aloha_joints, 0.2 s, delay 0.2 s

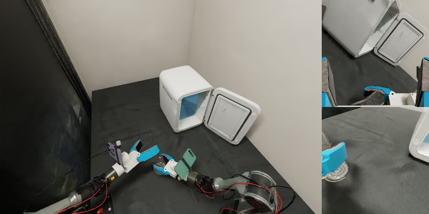R joints 38 90 -20 2 -49 138, 269 -7 92, 57 70 -43, 78 -63 1, 67. L joints 26 63 -27 2 -26 100, 304 46 229, 69 -72 -8, -56 -61 56, 148. Camera -107 -17 934, 71 -1 -71, -3 -100 -1
[0.459, 1.091, -0.478, 0.040, -0.459, 1.752, 0.95, 0.660, 1.577, -0.347, 0.029, -0.850, 2.402, 0.42]

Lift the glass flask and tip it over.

[0.459, 1.091, -0.478, 0.040, -0.459, 1.752, 0.94, 0.655, 1.587, -0.354, 0.021, -0.869, 2.416, 0.28]
